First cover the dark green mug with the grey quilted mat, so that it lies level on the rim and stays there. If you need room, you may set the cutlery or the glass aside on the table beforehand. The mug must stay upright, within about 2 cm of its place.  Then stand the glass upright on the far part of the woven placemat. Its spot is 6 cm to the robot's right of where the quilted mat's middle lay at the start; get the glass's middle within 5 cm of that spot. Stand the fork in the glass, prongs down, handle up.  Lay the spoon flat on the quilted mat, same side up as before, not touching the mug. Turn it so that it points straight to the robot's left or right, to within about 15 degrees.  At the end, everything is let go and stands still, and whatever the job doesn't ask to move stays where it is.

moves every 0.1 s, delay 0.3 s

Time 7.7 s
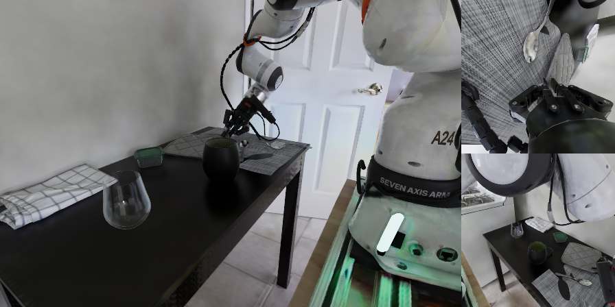C522 R496577485438571466437430467014e549462410

R492448503482507523491
R491445501484506521492
R494434492487503517493
R497423483489500514494
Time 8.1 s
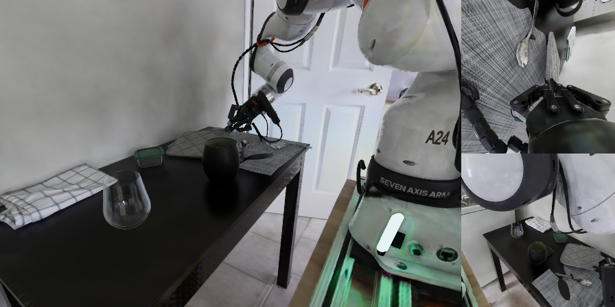C522 R498570484426555461448417482008e555464412

R505413467491497511495
R513407452493495509495
R523417433494494507495
R530429420495493506495
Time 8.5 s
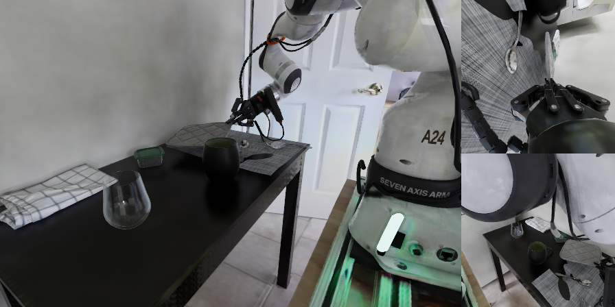C522 R499561482421543457457410490006e560463413

R534445410496493506495
R534456406496494506495
R530464411497495506495
R526467417497495506495
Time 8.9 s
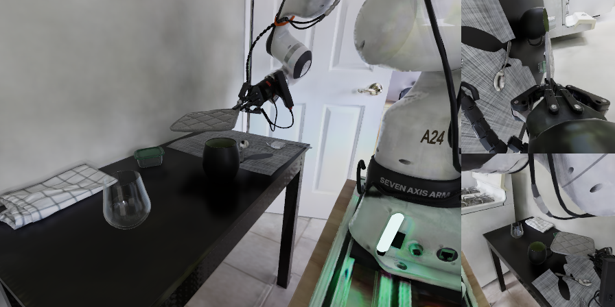C522 R507546468424541450459410489006e563448406

R519469431497497506495
R514471442498498506495
R508472458498499506495
R504474469499500505495
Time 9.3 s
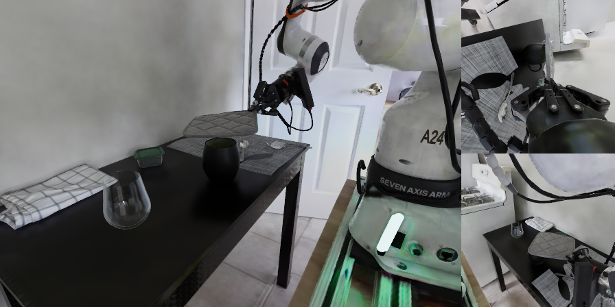C522 R519543445428540443460409488006e566435397

R499475481499500504495
R497476489499501504495
R495477494500501504495
R494478496500502504495
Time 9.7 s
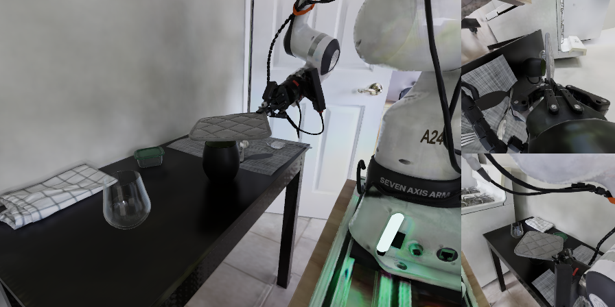C522 R524542433429538440462408488006e568430392

R494478497499502504495
R494479497499502503495
R495480498499502503495
R495483498499502503495
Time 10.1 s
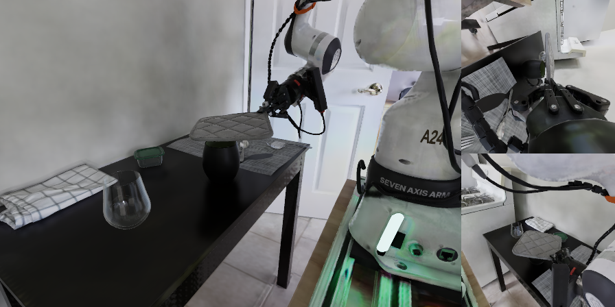C522 R524541432429538440462408487006e568429390

R495488499498501503495
R496493500498501502495
R497498501
R498501501
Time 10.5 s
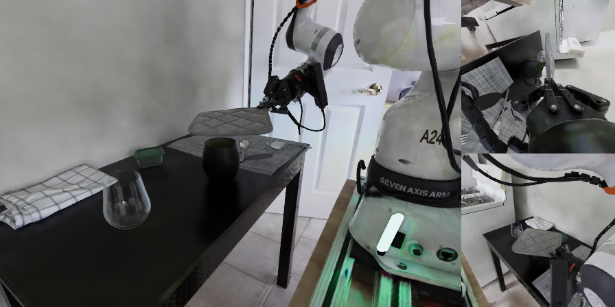C522 R524537431428537441464408486006e569427388

R499502501
R499502501
R500503502
R500503502
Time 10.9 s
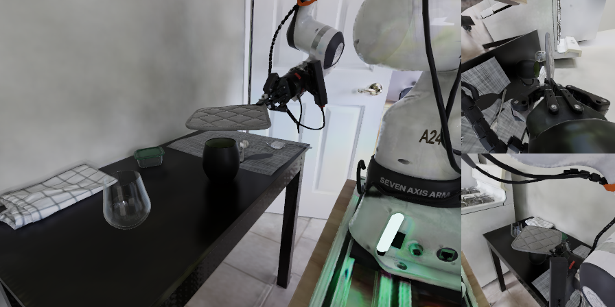C522 R523536431427535441465407488006e569427387

R500503502
R500502502
R500502502
R500501502
R500501502
R500500502
hold
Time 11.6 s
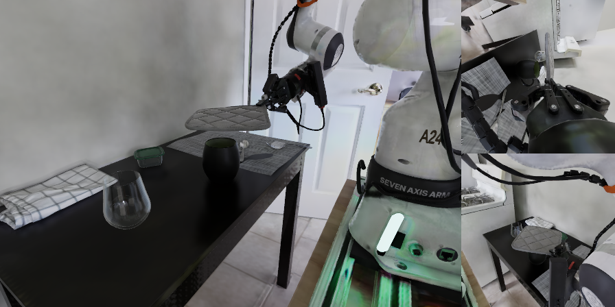C522 R523536431427535441465407489005e569427388

hold
hold
hold
hold
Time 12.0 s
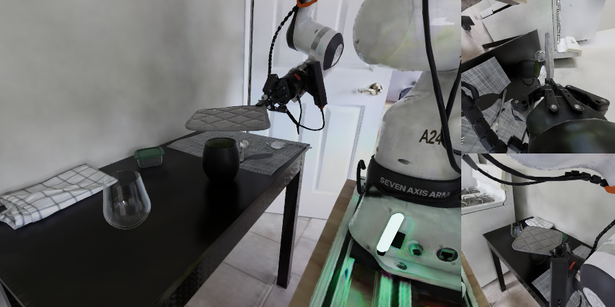C522 R523536431427535441465407488004e569427388

R497509497500501500496
R494518494501502500496
R491525491
R490530490503503499496
R491529491503502498496
R493525492504502498496
R496521494504502498496
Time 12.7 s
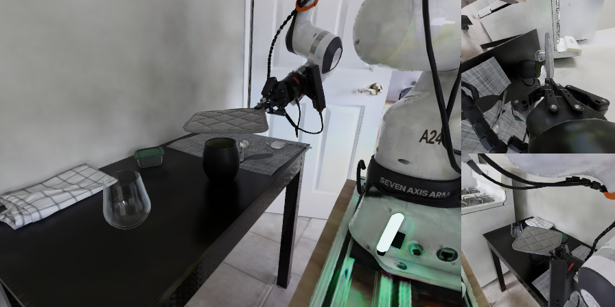C522 R522539430426534441465407490004e569428390

R497519496504502499496
R499518496503502499496
R499518497503501499496
R500515497503501499496
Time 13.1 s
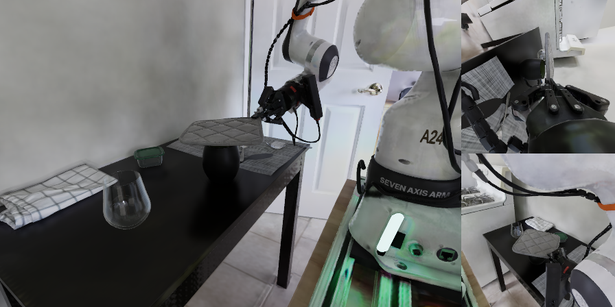C522 R520545428426534442465407490004e567430392

R499511498503501498496
R500508499504501498496
R500507500504501498496
R500506499504501498496
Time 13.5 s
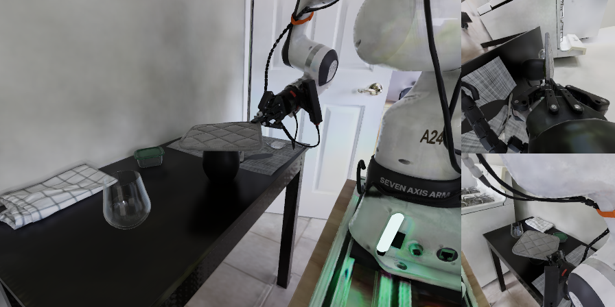C522 R519548428426534442465407490004e567431393

R499506499503501499496
R499504498503501499496
R499502497
R500500497
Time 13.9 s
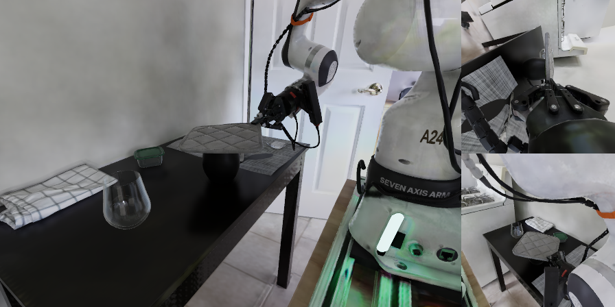C522 R520549428426535443465407489004e567432393

R500498498
R501498499
hold
hold
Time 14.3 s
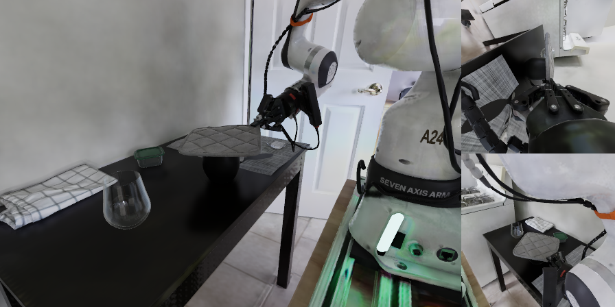C522 R519550428425536444464407488004e567432393

hold
hold
hold
hold
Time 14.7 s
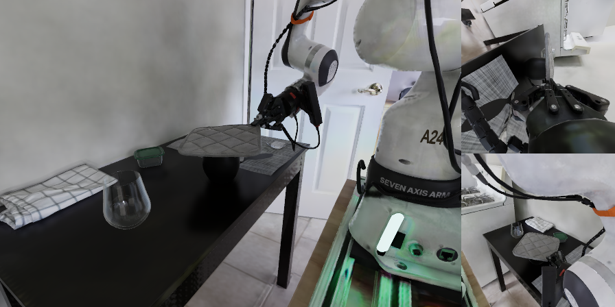C522 R519550428425537445464408487004e567430392

R501500500499500500534
R501500500499500500534
R501500500499500500532
R501500500499500500522
R501500500499500500514
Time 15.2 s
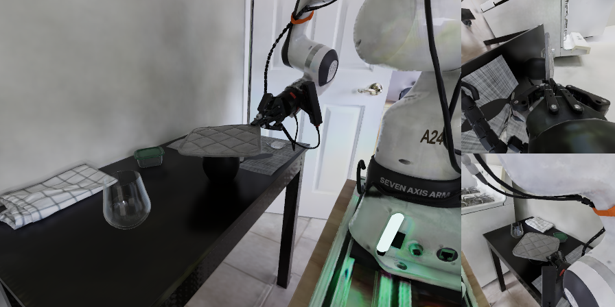C522 R519550428425537445464408487011e567430392

R501500500499500500505
hold
hold
hold
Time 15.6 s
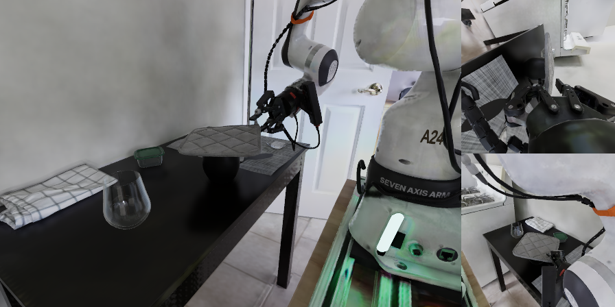C522 R519550428425537445464408487038e567430392

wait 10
R510495508
R520490516
R528470522504498497500
R532453524508496493500
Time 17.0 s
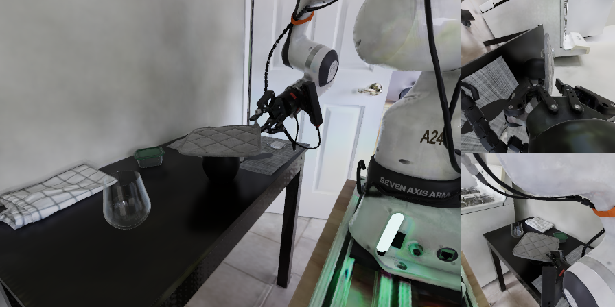C522 R519550427425536444464408488038e567430392

R505449502514493488540
R477449478519492484540
R449462453521491482540
R435477435523491480534
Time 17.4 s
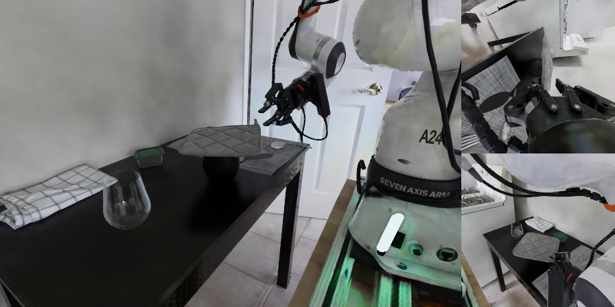C522 R527543433427540444462409485039e569428389

R432490426523492481526
R436497424523493481517
R442501427523493482508
R446504431524494483500
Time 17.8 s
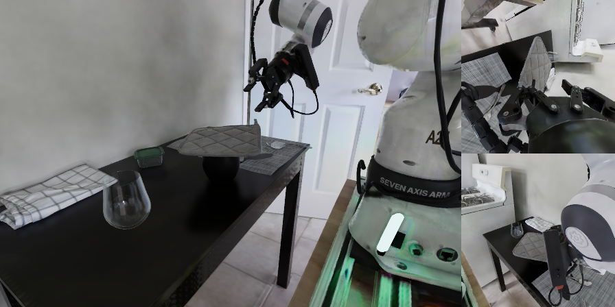C522 R513532424440559446451420466071e568416369

R447507435524494483500
R448509438524494484500
R447511441524493484500
R446513444524493485500
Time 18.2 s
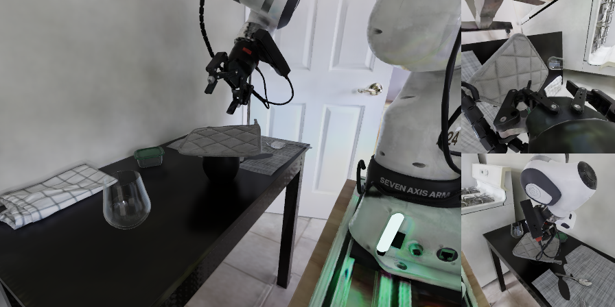C522 R494532405455576453444435449084e568411349

R444514446524493485500
R441514447523493486500
R437514448521493487500
R431514449519493488500
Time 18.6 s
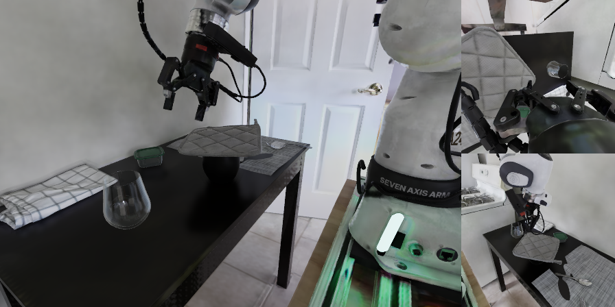C522 R474535382476592470439462431084e567410338

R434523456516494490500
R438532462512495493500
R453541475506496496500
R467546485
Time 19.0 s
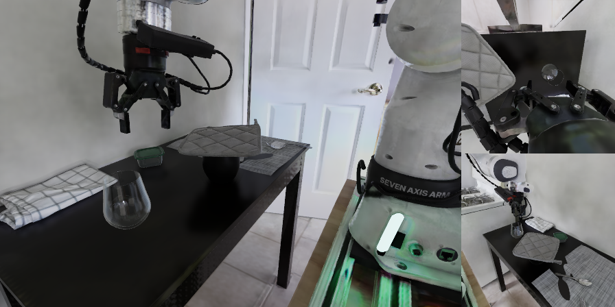C522 R460538364495600492441490420084e559411339

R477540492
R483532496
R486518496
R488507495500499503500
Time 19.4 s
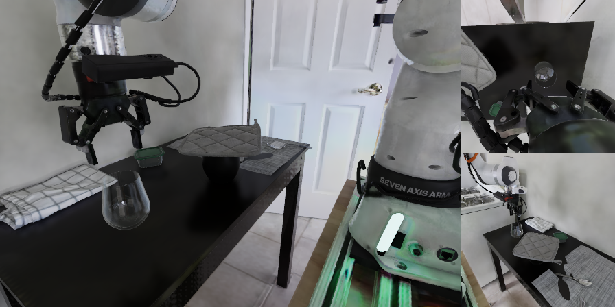C522 R450547357502600501443502418084e547415348

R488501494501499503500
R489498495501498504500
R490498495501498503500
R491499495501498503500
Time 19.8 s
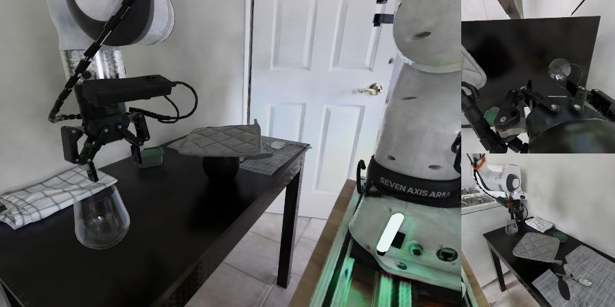C522 R448556357504600499443501418084e541418353

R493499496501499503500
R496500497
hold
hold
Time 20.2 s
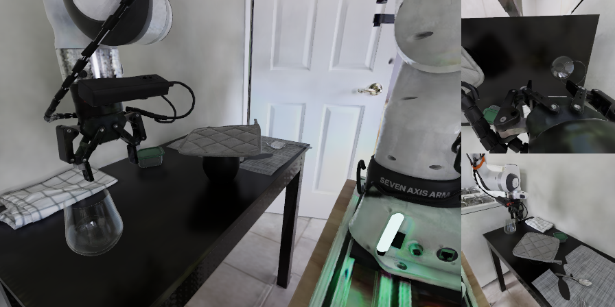C522 R446555356502600500443501417084e540419353

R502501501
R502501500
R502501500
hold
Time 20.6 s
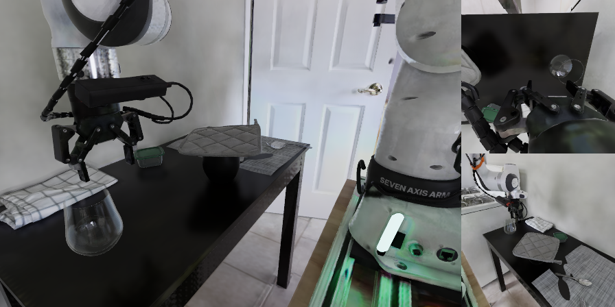C522 R445555356500600500444500417084e540419353

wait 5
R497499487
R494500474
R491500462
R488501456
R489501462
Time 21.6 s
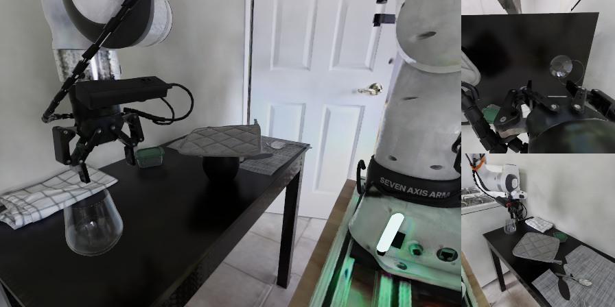C522 R445555354500600500443500418084e540419353

R489501471
R490501484
R492501493
R493500497
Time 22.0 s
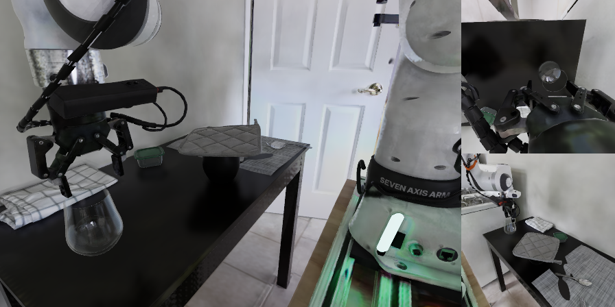C522 R444555343500600501444501417084e539419350

R493500498
R494500498
R494500498
R495500499
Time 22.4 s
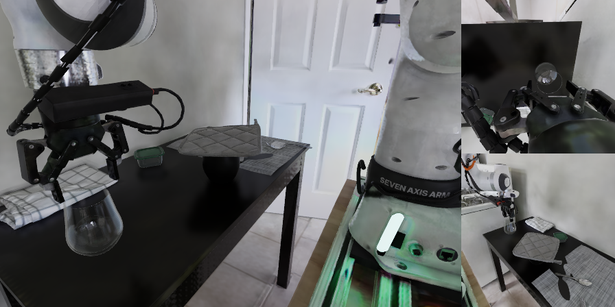C522 R443556340500600501444501417084e538419349

R497500499
hold
hold
R503499501
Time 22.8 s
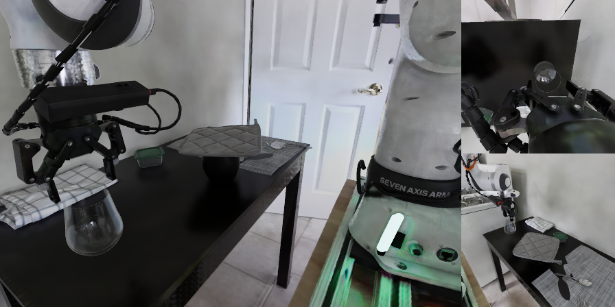C522 R442556340499600500443500417084e537420350

R503499501
R503499501
R502499501
hold
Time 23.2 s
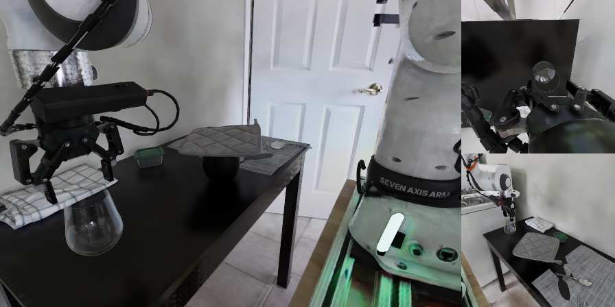C522 R441556340500600500444499417084e536420350

hold
hold
R501501500
R501504500
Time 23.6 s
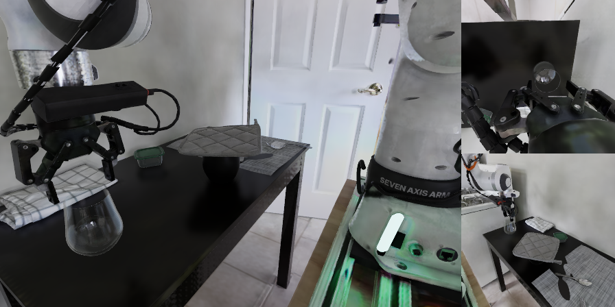C522 R442556340500600500444500417084e536420351

R501507500
R501510500
R501511499
R500512499
R499513499
R498513500
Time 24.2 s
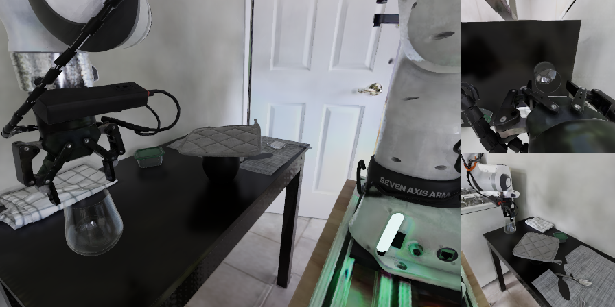C522 R442557340501600500444501417084e536420351

R497513500
R496514500
R495513499
R494511498
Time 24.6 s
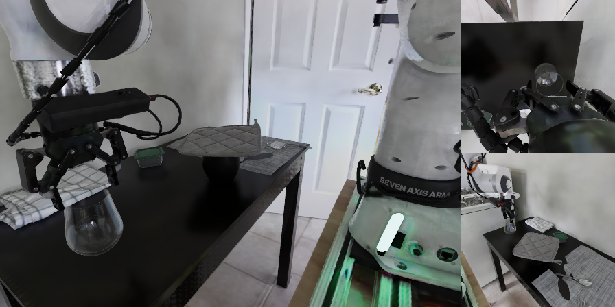C522 R443559340502600501444502417084e535421352

R494508497
R493506497499500503460
R493504498499500503460
R493504498500500503460
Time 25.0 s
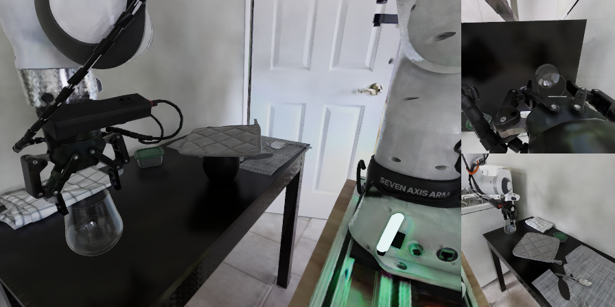C522 R444561341503600501444502417084e534422353

R494505498500500502460
R495505498499500502460
R497505498499500501460
R499505498
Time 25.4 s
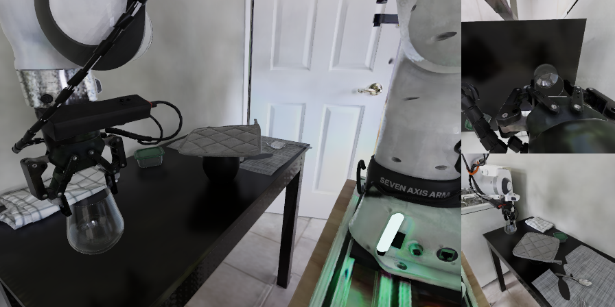C522 R443561340502600501444502417072e533422353

R500505498
R501505498
R501505498
R500500500500500500490
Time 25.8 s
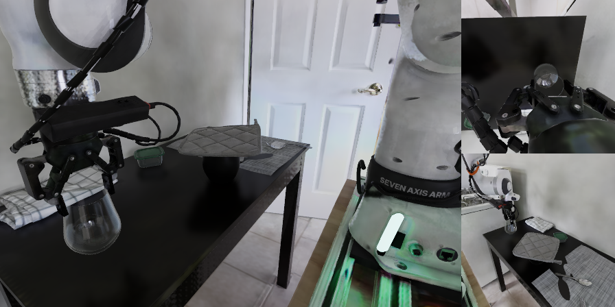C522 R442561340500600501444501417072e533422352

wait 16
R501486502
R502473505
R504447513
R506422521
R513410540
R519408554502498498490
R525425569502498498490
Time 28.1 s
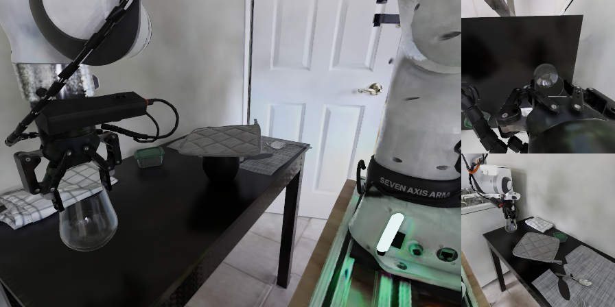C522 R440558341499600499443499418072e535421351

R527443578
R528460583
R527470584499498497490
R525475583498498497490
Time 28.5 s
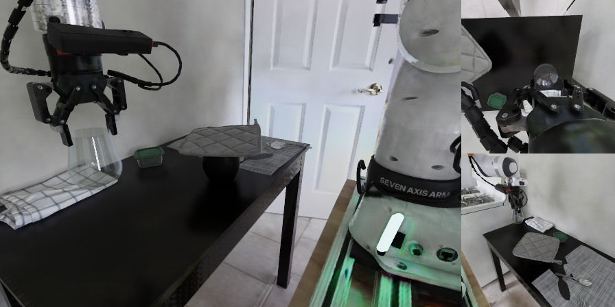C522 R441536359498600501443500418072e547415347

R523476582497498498490
R522478580497498498490
R522481580497498498490
R523485579497498498490
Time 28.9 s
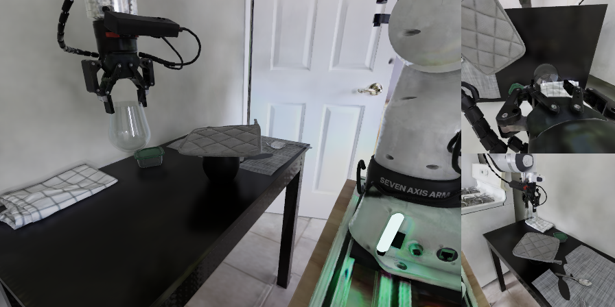C522 R447530387499600503443502418072e551414350

R524488580497498498490
R526492581497497498490
R528494582497497498490
R530497582497497498490
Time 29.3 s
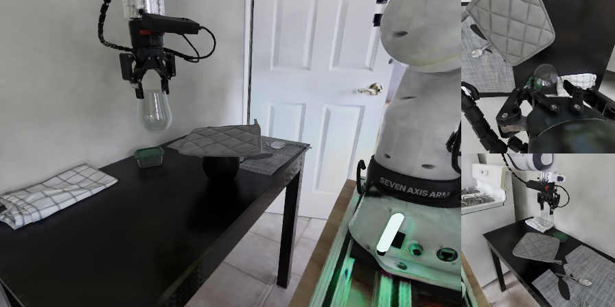C522 R454527414499600503442502419072e551415357

R531499581497497498490
R532501580498497498490
R532502580498497498490
R530509578498497499490
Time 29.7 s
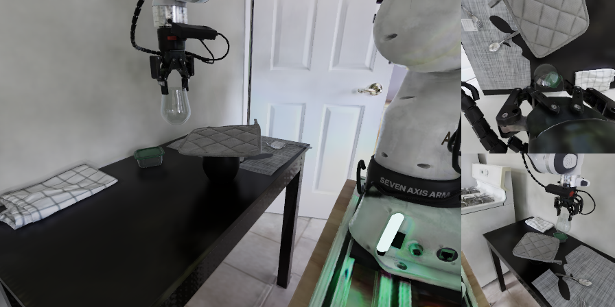C522 R462529437499600502442501419072e549419365

R529514577497497499490
R523526566497497499490
R518535557497497499490
R509539541497497499490
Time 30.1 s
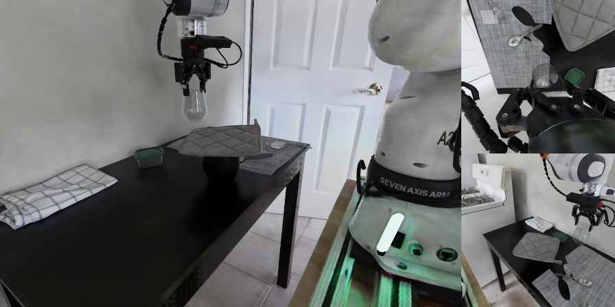C522 R473535466500600503442502419072e547426379

R502538530498497500490
R498527522499497501490
R497517518500497502490
R497506514
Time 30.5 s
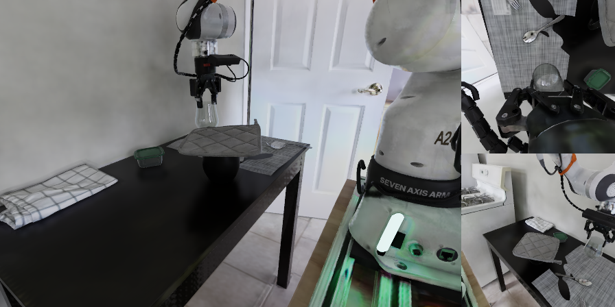C522 R481549482502600500442501418072e544437391

R498498512
R498495510
R499495508
R500499507
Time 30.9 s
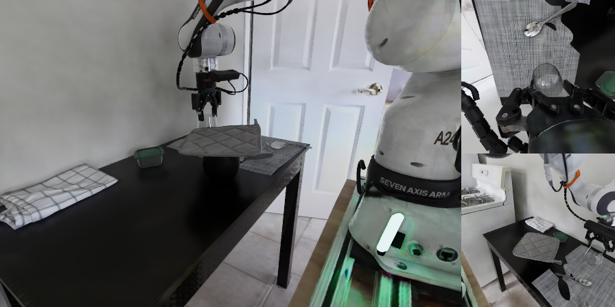C522 R480560485502600499443501418072e542444396

R500503506
R500502506
R500502506
R500502505
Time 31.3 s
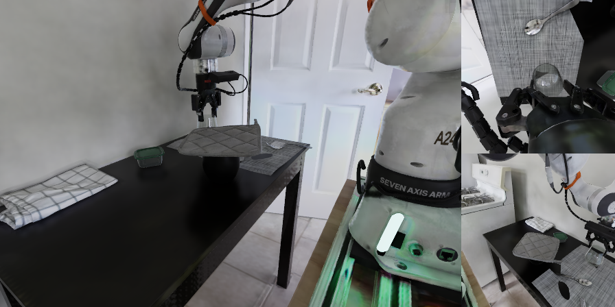C522 R480561486502600500443501418072e542445397

R500502505
R500502505
R500502505
R500502505
R500502505
R500502505500498501514
R500502505500498501512
R500502505500498501512
R500500505500499501506
R500494504
R500490503
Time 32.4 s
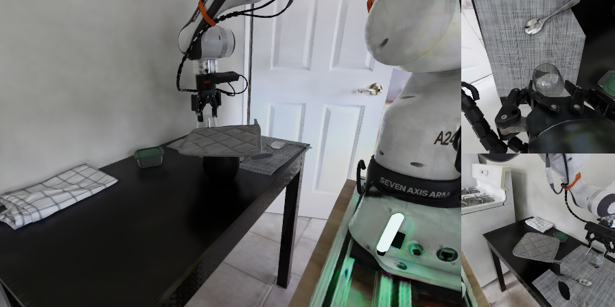C522 R480562486502600500443501418081e542445397

R500490501
R500492498
R500495495
R501496494
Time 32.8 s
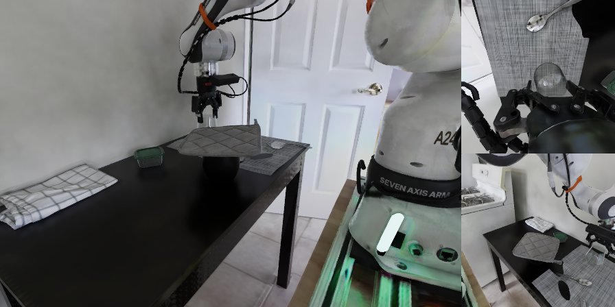C522 R480563488501600501444501417084e541447398

R502497494
R503497494
R503498495
R503499496
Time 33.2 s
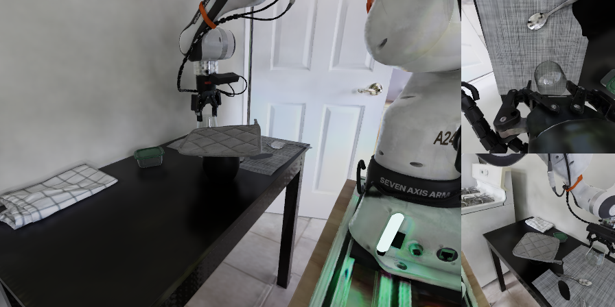C522 R479562489500600501444501417084e542447398

R502500497
R502501497
R501501497
hold
